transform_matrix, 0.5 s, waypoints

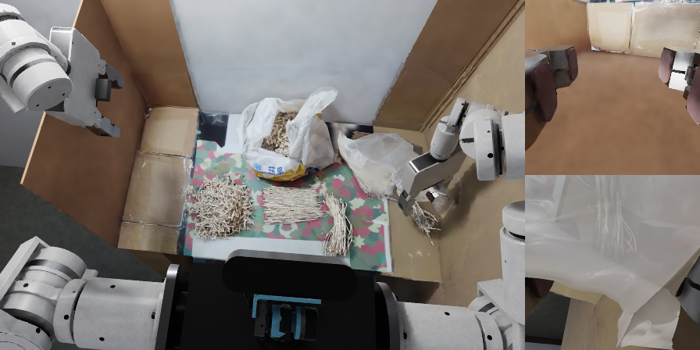R 400 -429 79, -11 -18 -98, 45 -88 11, 79. L 466 414 405, 31 2 -95, -95 1 -31, 102. Camera -27 34 1266, 38 1 -93, 8 -100 2
right matrix: 0.883 0.455 -0.115 0.400 0.432 -0.884 -0.177 -0.429 -0.182 0.107 -0.977 0.079; gripper: 0.079
left matrix: -0.002 -0.951 0.308 0.466 -1.000 0.009 0.021 0.414 -0.023 -0.308 -0.951 0.405; gripper: 0.102

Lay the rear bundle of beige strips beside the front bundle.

right matrix: 0.883 0.455 -0.116 0.403 0.433 -0.885 -0.173 -0.434 -0.181 0.103 -0.978 0.022; gripper: 0.077
left matrix: -0.003 -0.951 0.309 0.466 -1.000 0.010 0.021 0.411 -0.023 -0.309 -0.951 0.406
